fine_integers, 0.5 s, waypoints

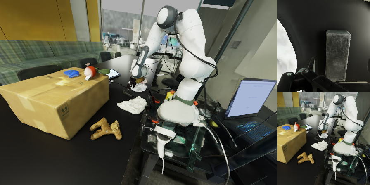R 449 -257 78, 11 -3 -99, 26 97 0, 90. Camera 199 564 576, 16 -84 -52, -95 -27 15
44862,-25651,7831,3996,30058,-278,9040

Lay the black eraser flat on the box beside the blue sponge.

46144,-26173,2118,3970,29980,-259,9040
